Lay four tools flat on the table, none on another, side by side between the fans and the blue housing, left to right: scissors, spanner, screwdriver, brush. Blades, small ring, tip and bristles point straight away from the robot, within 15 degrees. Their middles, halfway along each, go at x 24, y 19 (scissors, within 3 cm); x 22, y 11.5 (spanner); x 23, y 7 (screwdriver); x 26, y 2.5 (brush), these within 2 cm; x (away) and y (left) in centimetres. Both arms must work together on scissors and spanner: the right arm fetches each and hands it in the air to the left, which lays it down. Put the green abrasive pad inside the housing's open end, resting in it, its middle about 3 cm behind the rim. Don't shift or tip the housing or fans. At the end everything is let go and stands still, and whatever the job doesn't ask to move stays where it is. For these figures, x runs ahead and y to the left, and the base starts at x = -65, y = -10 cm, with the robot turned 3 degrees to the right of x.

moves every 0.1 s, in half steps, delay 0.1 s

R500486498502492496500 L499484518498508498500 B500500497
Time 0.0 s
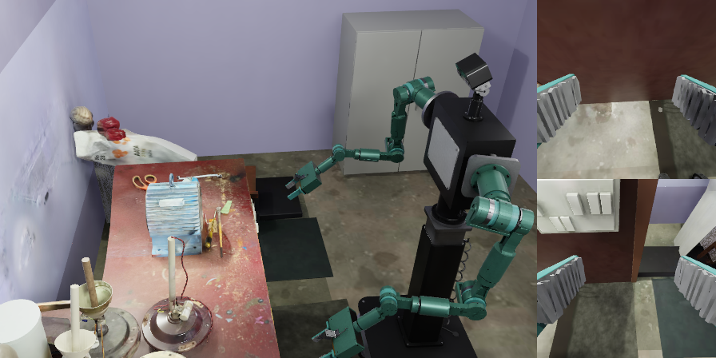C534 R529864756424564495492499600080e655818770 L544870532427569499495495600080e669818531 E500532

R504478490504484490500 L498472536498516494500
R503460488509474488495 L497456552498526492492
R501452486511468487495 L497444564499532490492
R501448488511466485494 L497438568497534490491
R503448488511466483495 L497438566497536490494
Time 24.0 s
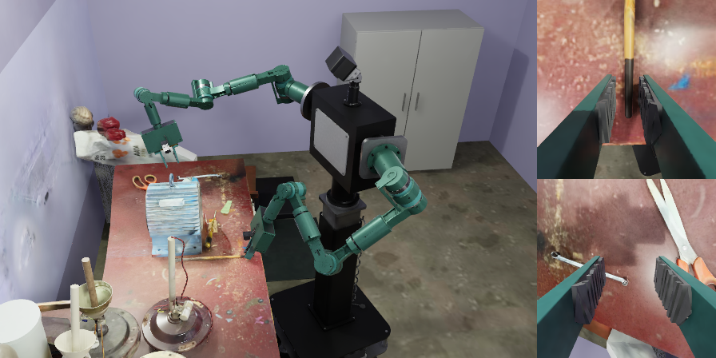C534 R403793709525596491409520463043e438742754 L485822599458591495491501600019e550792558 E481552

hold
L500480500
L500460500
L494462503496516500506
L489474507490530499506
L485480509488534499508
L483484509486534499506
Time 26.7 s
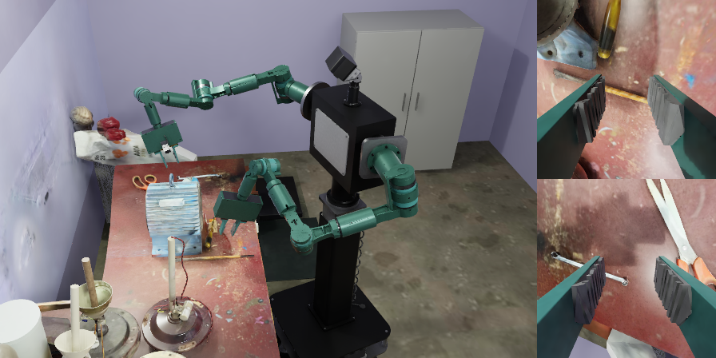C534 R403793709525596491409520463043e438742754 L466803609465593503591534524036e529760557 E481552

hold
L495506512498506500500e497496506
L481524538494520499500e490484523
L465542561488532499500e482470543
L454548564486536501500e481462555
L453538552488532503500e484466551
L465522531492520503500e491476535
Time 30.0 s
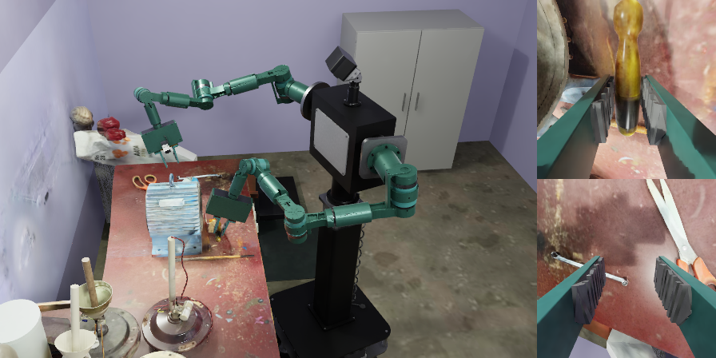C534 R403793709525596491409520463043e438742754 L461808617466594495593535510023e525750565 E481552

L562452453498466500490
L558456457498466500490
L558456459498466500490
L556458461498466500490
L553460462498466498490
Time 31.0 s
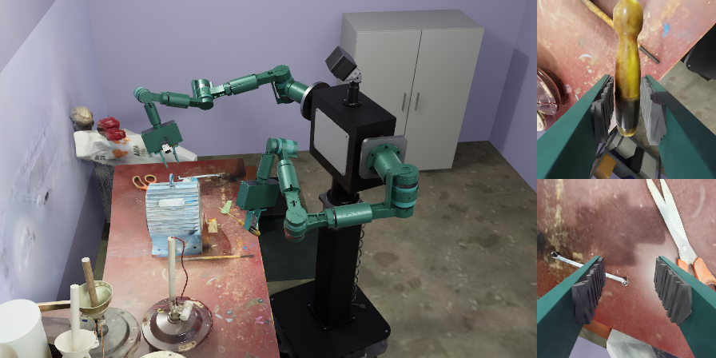C534 R403793709525596491409520463043e438742754 L490786596478594473567535565023e525745557 E481552

L528480480498480500490
L506494495
hold
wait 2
L498508502500496498490e500498502
L495530510501486494490e497492508
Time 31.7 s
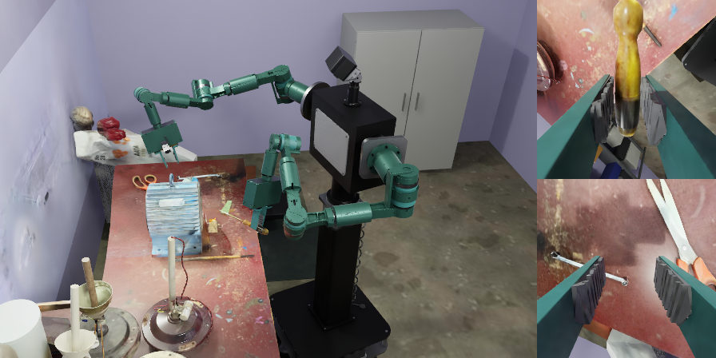C534 R403793709525596491409520463043e438742754 L494784593481593470561535571023e525744558 E481552

L489554515499470492490e494486518
L481574514499456492490e494482526
L471584508499446494490e493482530
L462584497498438500490e493480532
L453574484497436508490e495480530
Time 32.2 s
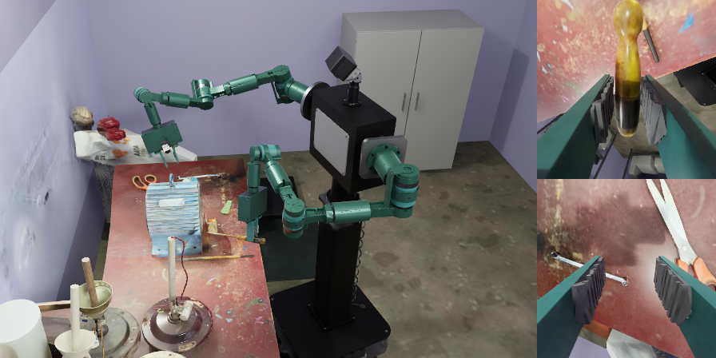C534 R403793709525596491409520463043e438742754 L487804595500594465527533590023e524741563 E481552

L448560475497442514490e496484526
L452542474497454514490e496488522
L469522483497474510490e499492514
L489506493500490504490e499496506
hold
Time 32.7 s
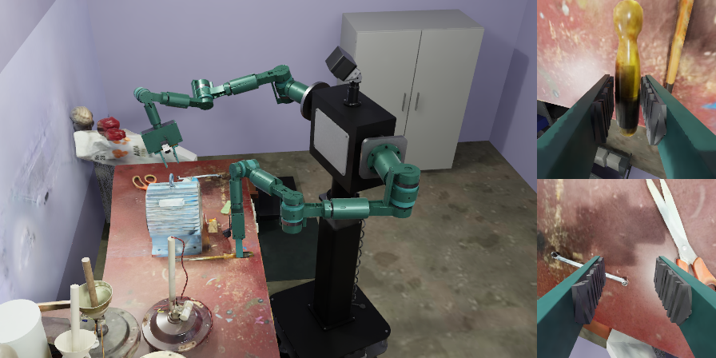C534 R403793709525596491409520463043e438742754 L478813591504593464492536593023e523738568 E481552

hold
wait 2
L498508498
L499516494
L501518492
L501520492
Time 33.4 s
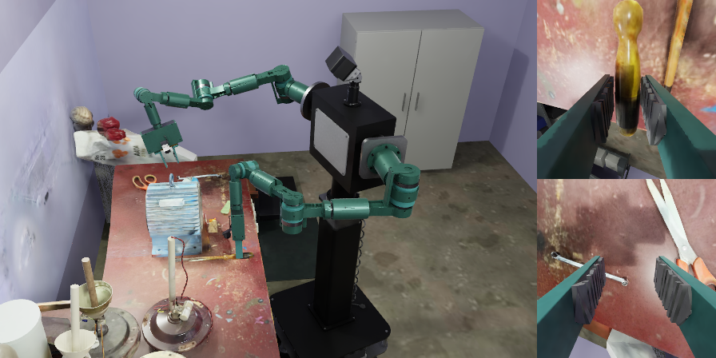C534 R403793709525596491409520463043e438742754 L478815590504593465492536593023e523739568 E481552

L501520494
L501518494
L501516492
L501516494
L500510496500500500514
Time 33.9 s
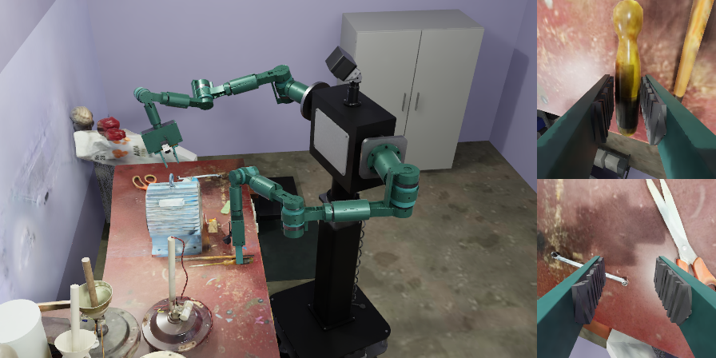C534 R403793709525596491409520463043e438742754 L478820588504593465492536593023e523741567 E481552

L500504498500500500513
L500500500500500500510
hold
hold
hold
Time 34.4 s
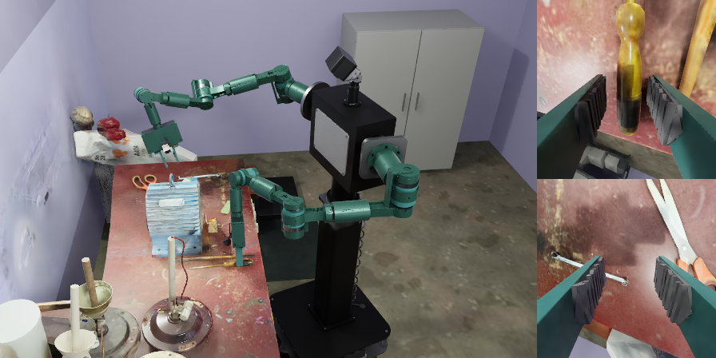C534 R403793709525596491409520463043e438742754 L478820588504593464491536593035e523741566 E481552

L499480508
L499460516
L509444535501506514500
L520436550502510528500
L521436554501512532500
L520438554501512532500
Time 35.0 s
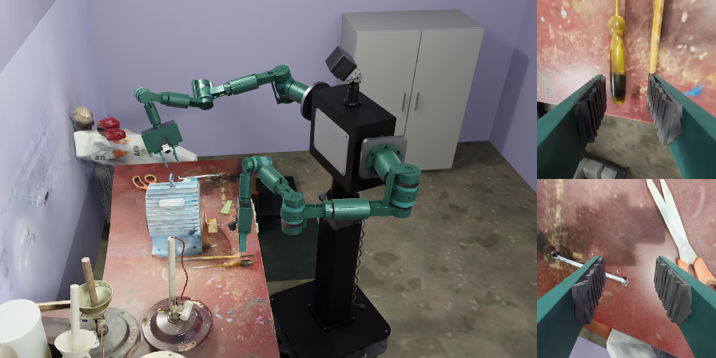C534 R403793709525596491409520463043e438742754 L482807598487593466491533594035e523734564 E481552

L521442558501512532500
L521442558501512534500
L519442558501512534500
L517444558503512532500
L511468533502508518500
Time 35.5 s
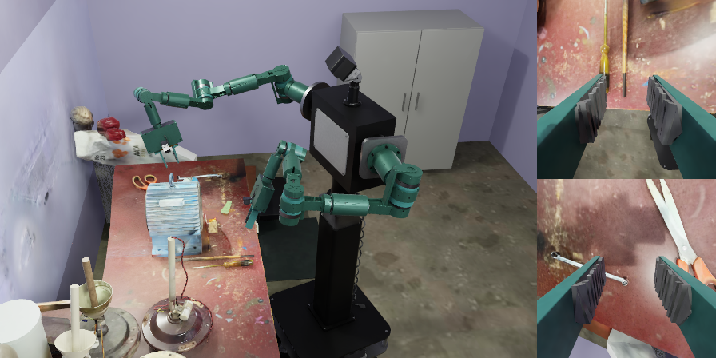C534 R403793709525596491409520463043e438742754 L487792613456585470491528595035e523728566 E481552

L503490508
hold
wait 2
R499506494500496502500e500504500
R496524476499486508500e503504490
R492544451501472516500e506504478
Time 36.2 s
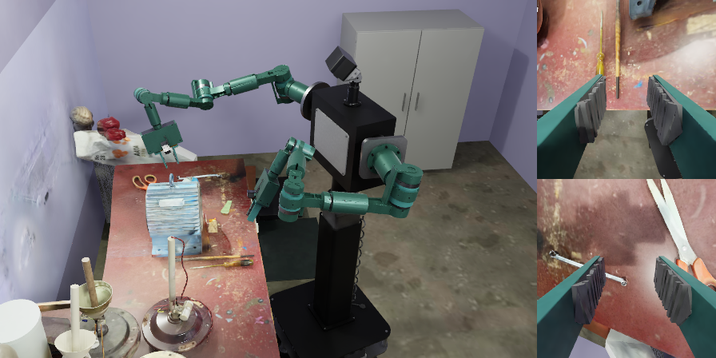C534 R403796707523597492410517460043e439742752 L487791615454584472492528596035e523726568 E481552

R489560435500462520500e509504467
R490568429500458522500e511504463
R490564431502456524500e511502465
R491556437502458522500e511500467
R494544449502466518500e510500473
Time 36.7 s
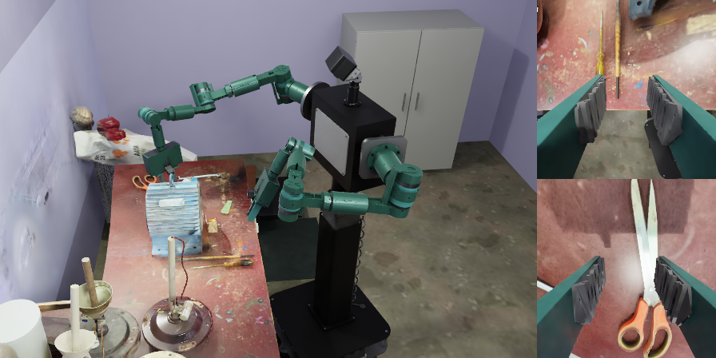C534 R400812690504600498430502429043e441743745 L487791615454584472492528596035e523726568 E481552

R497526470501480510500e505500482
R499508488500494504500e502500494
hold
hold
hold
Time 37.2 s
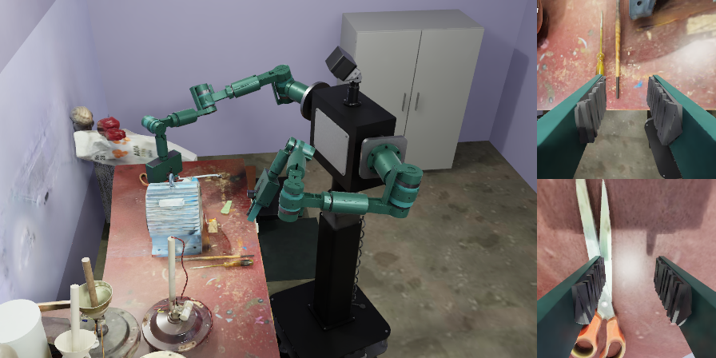C534 R400815686499600499436499423043e442743742 L487791615454584472492528596035e523726568 E481552

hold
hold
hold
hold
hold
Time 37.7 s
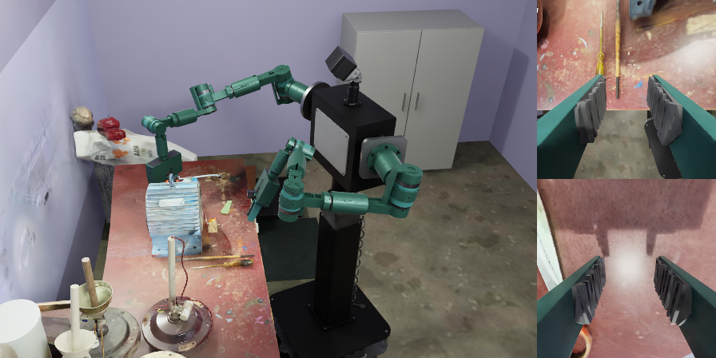C534 R400815686499600499436499423043e442743743 L487791615454584472492528596035e523726568 E481552

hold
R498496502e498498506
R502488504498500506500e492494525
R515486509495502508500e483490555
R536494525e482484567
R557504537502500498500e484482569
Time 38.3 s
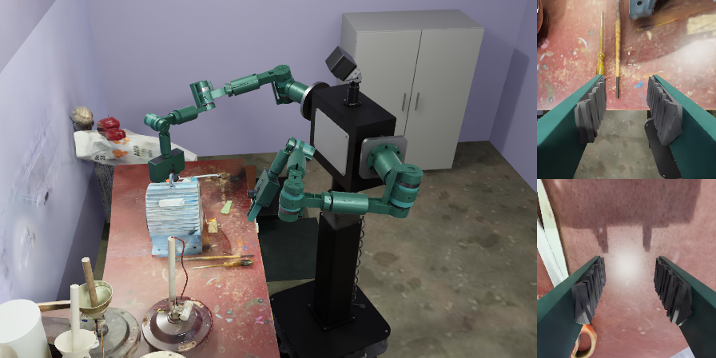C534 R404813688496600497435495424043e440742750 L487791615454584472492528596035e523726568 E481552

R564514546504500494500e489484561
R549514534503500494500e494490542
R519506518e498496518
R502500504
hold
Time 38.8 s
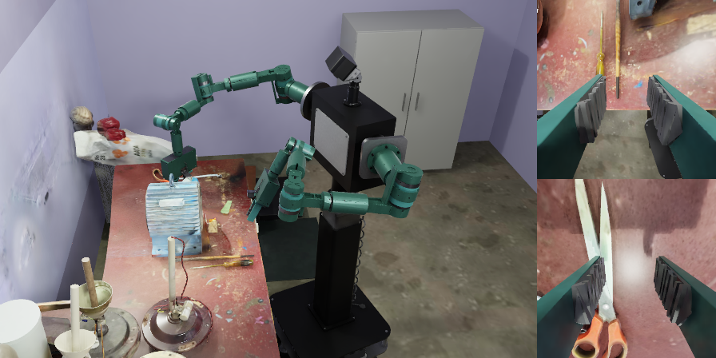C534 R414816695500600499435499424043e437738762 L487791615454584472492528596035e523726568 E481552

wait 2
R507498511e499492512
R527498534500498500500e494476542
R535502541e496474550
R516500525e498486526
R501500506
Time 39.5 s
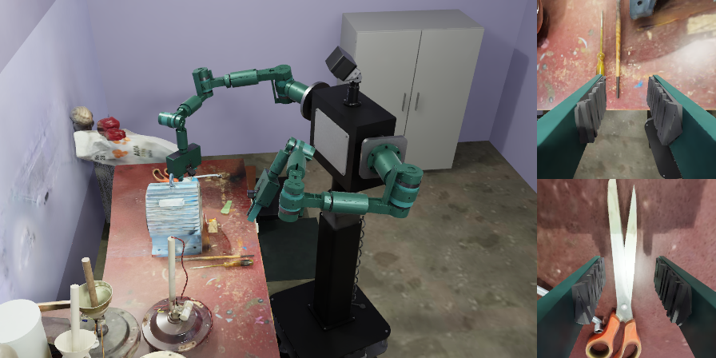C534 R419816701500600499436499423043e437736767 L487791615454584472492528596035e523726568 E481552

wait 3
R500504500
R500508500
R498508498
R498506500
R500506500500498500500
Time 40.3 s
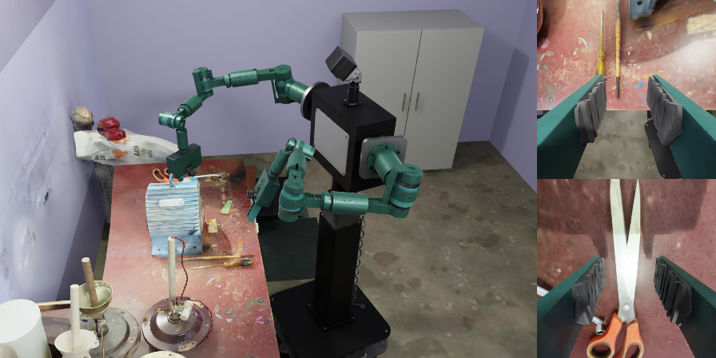C534 R418817700499600499436499424043e437736768 L487791615454584472492528596035e523726568 E481552

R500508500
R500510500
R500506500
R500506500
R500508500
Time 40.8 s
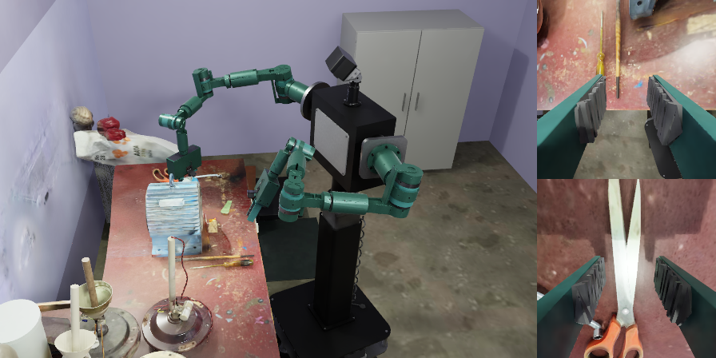C534 R418818700499600498436498423043e437737768 L487791615454584472492528596035e523726568 E481552

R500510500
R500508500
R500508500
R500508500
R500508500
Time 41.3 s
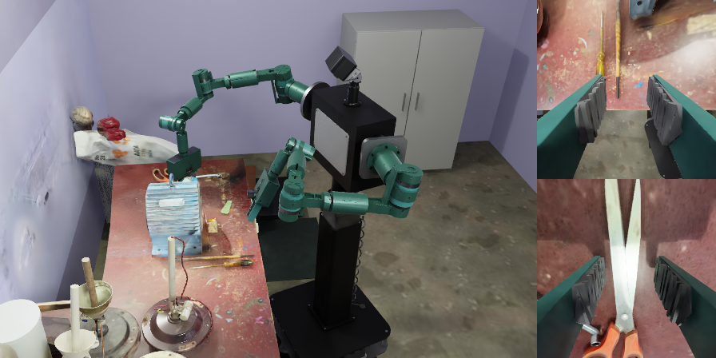C534 R418820700499600498436498423043e437738768 L487791615454584472492528596035e523726568 E481552

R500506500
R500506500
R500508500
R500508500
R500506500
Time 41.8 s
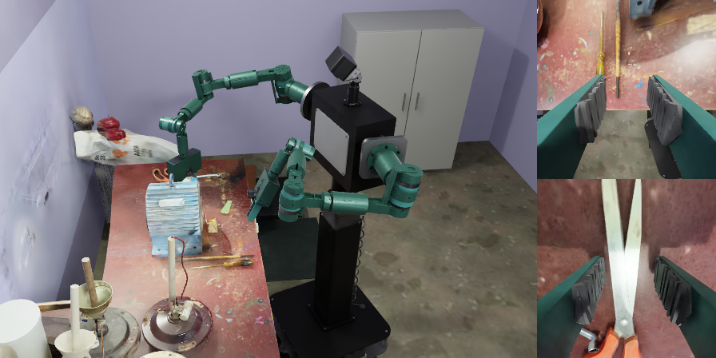C534 R418822700499600498436498423043e437738768 L487791615454584472492528596035e523726568 E481552

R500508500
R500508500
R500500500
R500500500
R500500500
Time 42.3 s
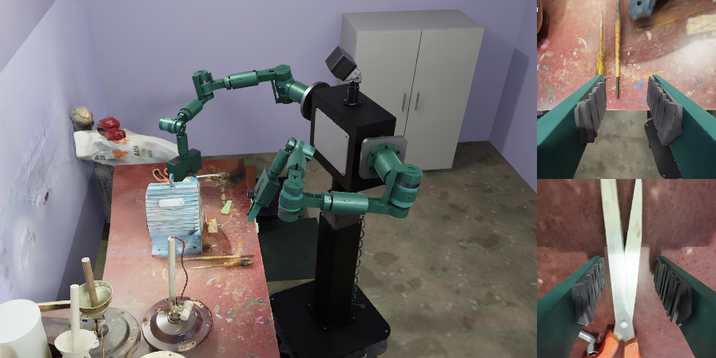C534 R418822700500600498436498423043e437739768 L487791615454584472492528596035e523726568 E481552

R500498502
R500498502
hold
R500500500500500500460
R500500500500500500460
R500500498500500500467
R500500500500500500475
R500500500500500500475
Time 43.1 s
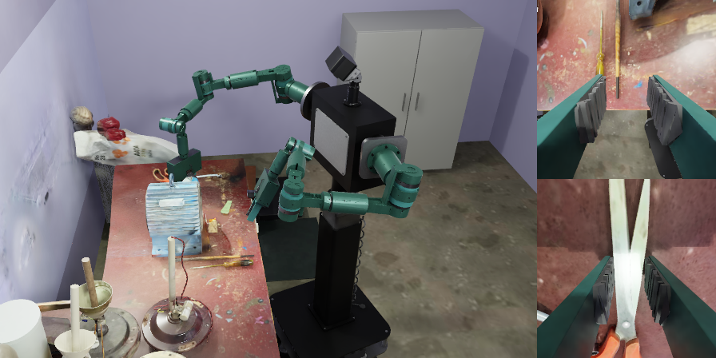C534 R418822700500600498436498423026e437738768 L487791615454584472492528596035e523726568 E481552

R500500500500500500475
R500480500
R500460500
R521454494502516496490
R541454489502532494490
R529474492502520496490
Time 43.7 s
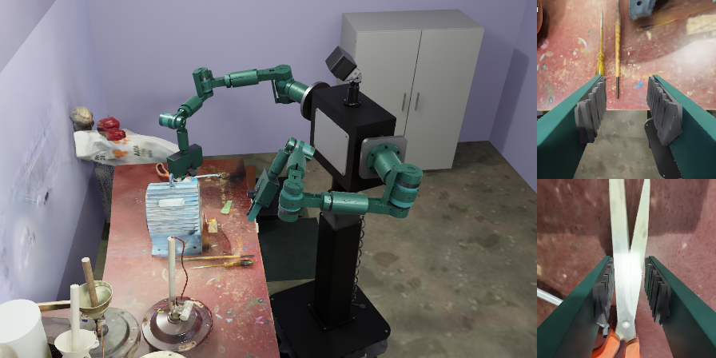C534 R422815700502600500427501432026e437736767 L487791615454584472492528596035e523726568 E481552

R506492497
hold
hold
hold
R522484496502514496490
R545468490503528492490
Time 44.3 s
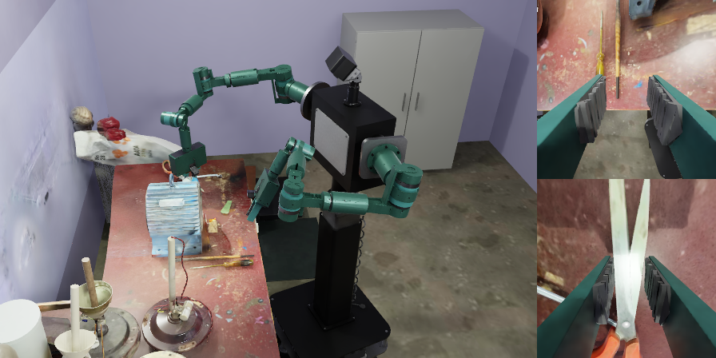C534 R425813700504600501422504437026e437734766 L487791615454584472492528596035e523726568 E481552

R553462484503534492490
R551462484505536492490
R551462484505536492490
R552462482505536492490
R552464482503534492490
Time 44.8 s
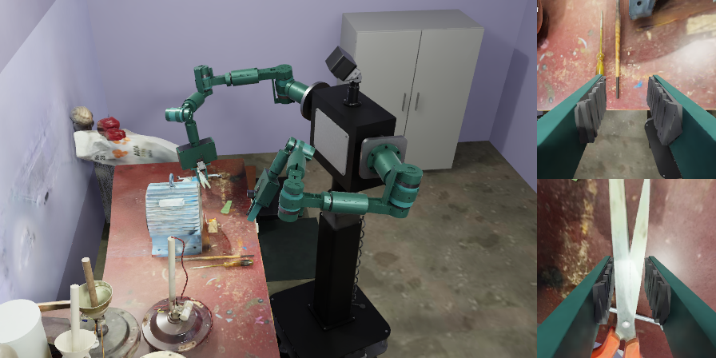C534 R439803695512599502406512467026e437731762 L487791615454584472492528596035e523726568 E481552

R552464482503534492490
R552464482505536492490
R552464480505536492490
R552466480503536492490
R552464480503536492490
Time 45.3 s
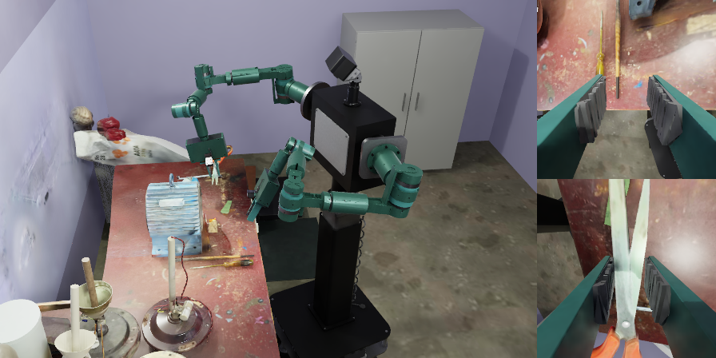C534 R452793691520598500402520501026e438728759 L487791615454584472492528596035e523726568 E481552

R552464480505536492490
R550464480505536492490
R550464480503536492490
R550464478503534492490
R529480486502518494490
